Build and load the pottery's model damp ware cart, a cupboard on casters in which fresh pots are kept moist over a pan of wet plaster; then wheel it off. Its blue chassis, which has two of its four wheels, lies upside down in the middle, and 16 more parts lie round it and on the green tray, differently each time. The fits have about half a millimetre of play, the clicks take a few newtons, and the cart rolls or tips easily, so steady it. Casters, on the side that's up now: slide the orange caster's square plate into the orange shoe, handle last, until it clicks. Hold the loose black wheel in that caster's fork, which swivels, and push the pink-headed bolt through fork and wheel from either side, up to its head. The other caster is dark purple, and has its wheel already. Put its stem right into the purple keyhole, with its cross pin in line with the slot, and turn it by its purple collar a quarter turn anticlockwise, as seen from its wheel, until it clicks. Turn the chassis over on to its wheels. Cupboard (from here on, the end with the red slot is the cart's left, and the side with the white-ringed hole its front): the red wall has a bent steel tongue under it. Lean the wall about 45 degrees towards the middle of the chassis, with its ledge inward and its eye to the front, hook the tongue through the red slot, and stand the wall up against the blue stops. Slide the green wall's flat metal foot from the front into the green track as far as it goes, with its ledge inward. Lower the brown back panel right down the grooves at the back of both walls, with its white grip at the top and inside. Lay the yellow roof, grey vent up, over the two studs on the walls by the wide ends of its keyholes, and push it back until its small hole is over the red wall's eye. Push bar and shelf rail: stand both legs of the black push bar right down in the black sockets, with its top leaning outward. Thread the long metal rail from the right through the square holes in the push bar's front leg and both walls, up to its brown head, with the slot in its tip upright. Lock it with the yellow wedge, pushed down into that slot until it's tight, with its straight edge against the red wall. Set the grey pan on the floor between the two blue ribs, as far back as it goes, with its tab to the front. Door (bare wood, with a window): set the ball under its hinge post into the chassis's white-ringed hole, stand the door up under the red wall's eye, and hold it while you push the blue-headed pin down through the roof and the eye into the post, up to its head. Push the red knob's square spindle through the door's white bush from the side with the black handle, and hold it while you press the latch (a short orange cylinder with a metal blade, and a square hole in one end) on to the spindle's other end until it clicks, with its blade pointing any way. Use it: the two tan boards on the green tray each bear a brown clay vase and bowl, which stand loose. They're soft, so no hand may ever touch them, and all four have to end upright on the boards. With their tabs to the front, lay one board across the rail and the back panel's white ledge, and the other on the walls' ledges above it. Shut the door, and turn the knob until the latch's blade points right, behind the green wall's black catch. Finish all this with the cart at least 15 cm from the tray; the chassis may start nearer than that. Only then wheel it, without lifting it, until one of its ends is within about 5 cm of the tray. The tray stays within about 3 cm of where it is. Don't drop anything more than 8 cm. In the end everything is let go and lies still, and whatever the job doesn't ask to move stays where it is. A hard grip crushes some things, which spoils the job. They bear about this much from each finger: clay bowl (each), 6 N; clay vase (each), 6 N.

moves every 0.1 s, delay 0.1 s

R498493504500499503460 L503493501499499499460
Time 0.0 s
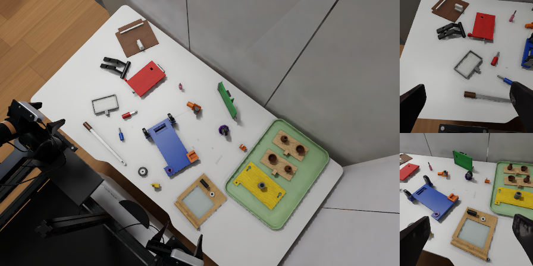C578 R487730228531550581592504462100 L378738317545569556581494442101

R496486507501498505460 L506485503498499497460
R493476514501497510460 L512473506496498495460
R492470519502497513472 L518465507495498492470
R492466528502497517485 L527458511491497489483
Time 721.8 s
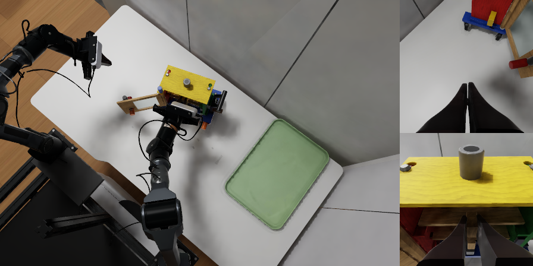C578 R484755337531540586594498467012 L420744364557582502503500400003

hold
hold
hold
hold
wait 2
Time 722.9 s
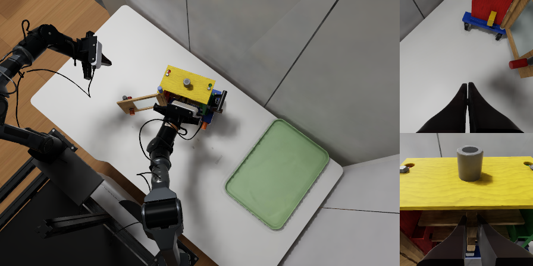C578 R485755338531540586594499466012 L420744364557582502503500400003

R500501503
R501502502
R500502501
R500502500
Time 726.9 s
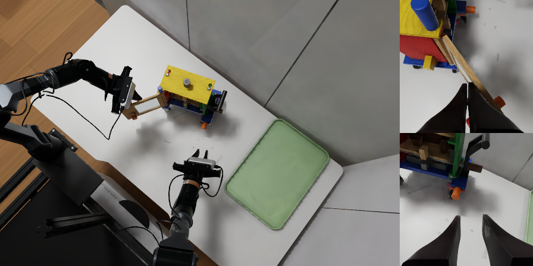C578 R501764290526550583596479482026 L446751332558581488480500402003

R498499497 L511499476500485498500
R498499498 L513498478500485498500
R499499498 L516498482500485498500
R498499498 L518497484500485498500
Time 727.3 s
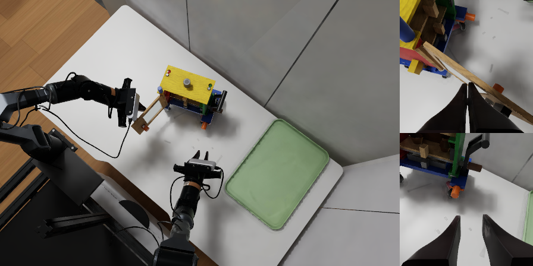C578 R501764289526549583596478483026 L451751323560580497495499400003

R498499498 L519497487500486498500
R498499498 L520497490500487498500
R498500498 L522497493500487498500
R498500498 L524496495501487497500
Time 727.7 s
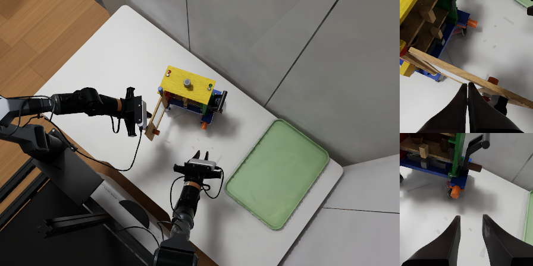C578 R501764289526549583596478483026 L456751318559580505510499400003

R498499498 L524496497501487496500
R498500498 L525495498501488496500
R498500498 L527495500501487496500
R498500498 L529495501501486495500
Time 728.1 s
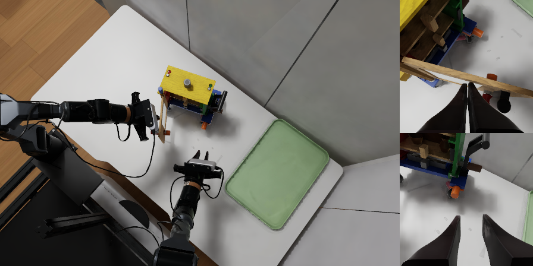C578 R501764289526549583596478483026 L463752316559579515524500403003

R498500498 L529495505501485496500
R498500498 L528497507501484496500
R498500498 L527497511501484497500
R499499498 L527497513502483497500
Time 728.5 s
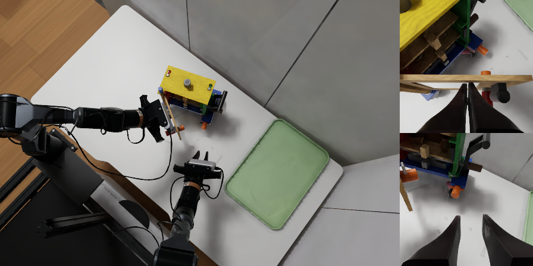C578 R501764289525549583596478483026 L473751317559577525540500408003

L525496517502483497500
L522496517502484497500
L514496514502489498500
L511496513502491498500
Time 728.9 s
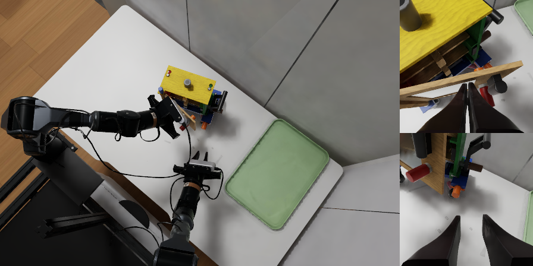C578 R501764289525549584596478484026 L481751321556575536555500416003

L509496513502492498500
L509496513502492498500
L507496512502493499500
L506496512502494499500
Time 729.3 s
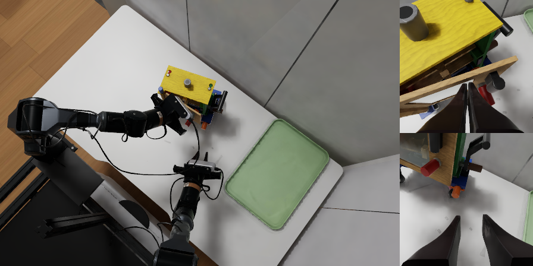C578 R501764289525549584596478483026 L484751325553574542562499421003

L505496512502494499500
L504496511502495499500
L503496511502495499500
L503496512502495499500
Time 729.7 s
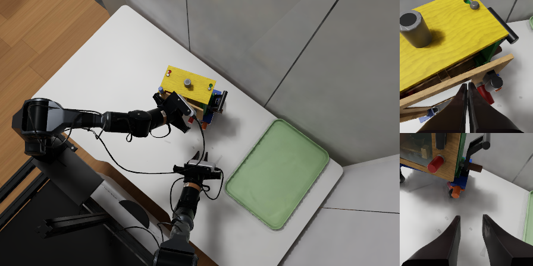C578 R501764289525549584596478483026 L486751326552573545566500425003

L502496510502496499500
L501496508502497499500
L500496507
L499496507
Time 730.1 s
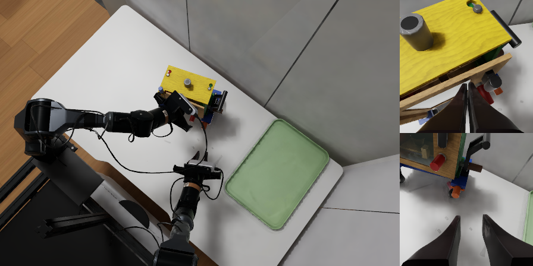C578 R501764289525549584596478483026 L487751327551573546568500426003

L499496507
L499496507
L500496506
L500496506
L500497505
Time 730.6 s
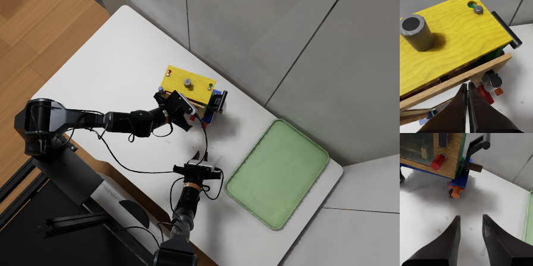C578 R501764289525549584596478483026 L487751328551573547568500427003

L500497504
L499498504
L499497504
L499498504
L500498504
L500498504
L499498504
L499498504
L500498503
L500498503
L499498504
L499498504
L499498504
L500498504
L500498503
L499498503
L497491499
L494484496
L486474493501502499500
L480466488501505498500
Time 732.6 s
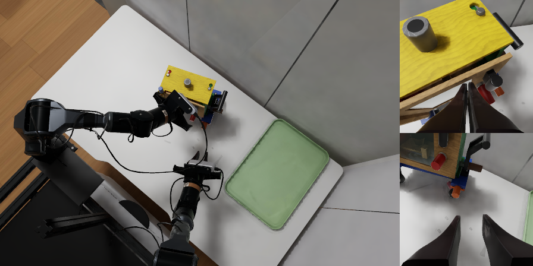C578 R501764289525549584596478484026 L486750328550572548569500427003

R498500502500501500507 L471466490502510497500
R496499505499501499507 L464472494502514496500
R496499505 L469481496502514496500
R494497508499502497500 L469483499502516495500
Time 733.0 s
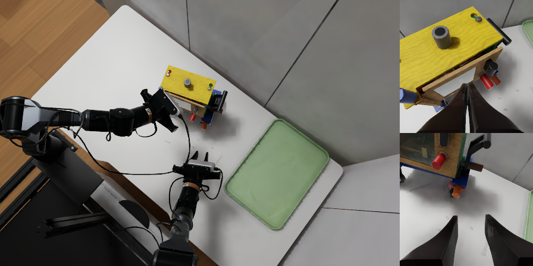C578 R500764289526549583596478483033 L477739325557570543561500421003

R492496511499503496500 L466483501503518494500
R493496511500503496500 L472485501502515494500
R491497513499505495500 L476487501502513494500
R488497517498505494500 L478488501502513495500
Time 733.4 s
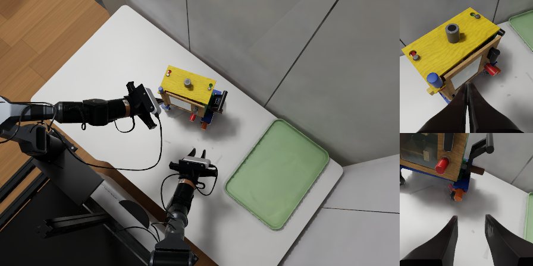C578 R497763291529549582595475481033 L466735326566567534547499412003

R484494522498507491500 L479490501502512495500
R483493524497509490500 L481490503502511495500
R479493528496510488500 L485492504502509495500
R478494531496511487500 L486492504502508495500
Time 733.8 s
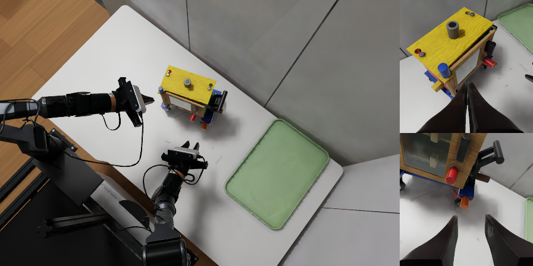C578 R492761297536549579592468477033 L460733327571565527537498407003

R485496521497508491500 L492493503501505496500
R489499523497508491500 L492494503501504496500
R489500528496509491500 L490494505502504496500
R497504530497507492500 L487494506502505497500
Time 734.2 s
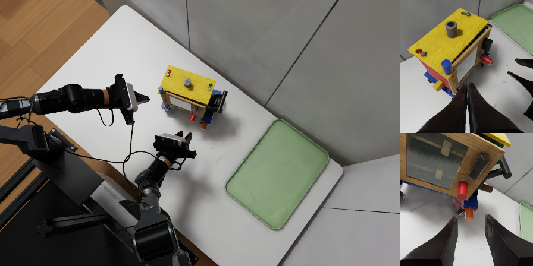C578 R486760307550546573585456470033 L456732327575563520528497404003

R505508525498504494500 L487494507502505496500
R510510518499502497500 L485495507502506497500
R511508514 L484497506502507497500
R506504510 L481498507502509497500
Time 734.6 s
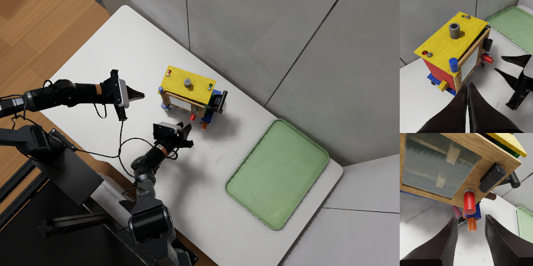C578 R487762314555545570581451467033 L452731330578560517522498403003

R501502506 L479498508502511497500
R498501504 L477498509502512496500
R498501504 L478498508501512496500
R498501504 L483498504501509497500
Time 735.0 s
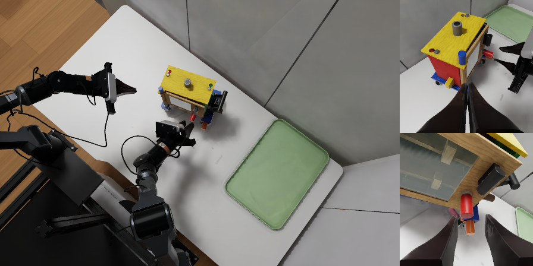C578 R488763316556545569580450467033 L445730334581557510512500401003

R498501503 L486498502501508497500
R498502503 L488499501500507498500
R498502503 L489499502500507498500
R498502503 L491500501500506498500
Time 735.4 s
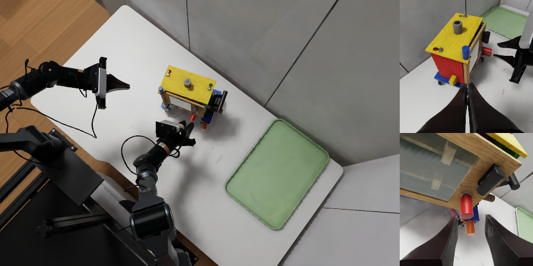C578 R488763316556545570580450467033 L440729337583555504504501400003

R498502503 L494500501499504498500
R498502503 L494500501499504498500
R498501503 L494500502499504498500
R498500502 L493500502499505498500
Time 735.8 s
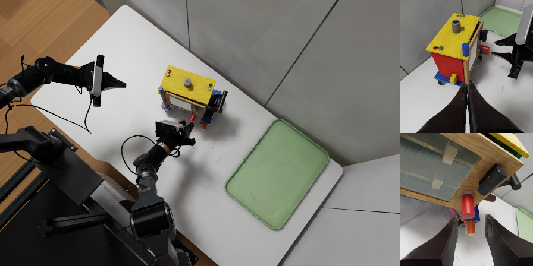C578 R488763316556545570580450467033 L437729338584554501500502400003

L496500501499504499500
L498499500
L500498499
L500498499
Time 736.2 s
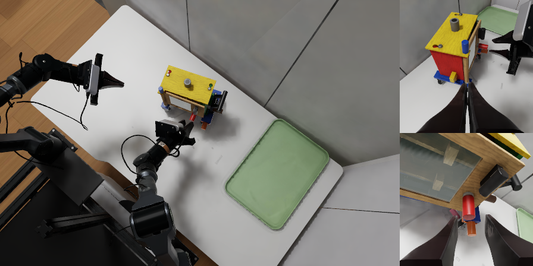C578 R488763316556545570580450467033 L436730339585553498496502400003

L501498499
L501498499
hold
R504504505
R508508510
R509509514
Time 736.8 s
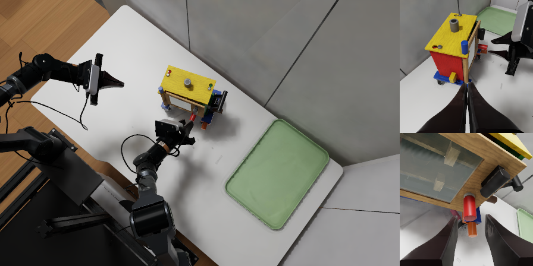C578 R488764317556545570580450467033 L436730338585553497496502400003

R510508513
R508506511
R507504509
R506503508
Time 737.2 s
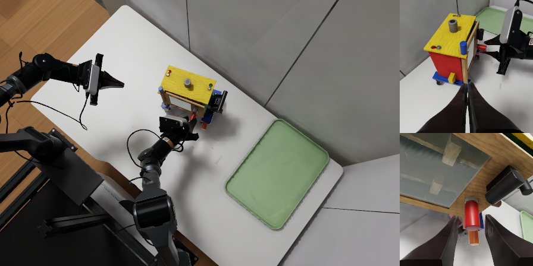C578 R491766321556545570580450468033 L436729338585553497495501400003

R505503507
R504502505
R502501503
hold
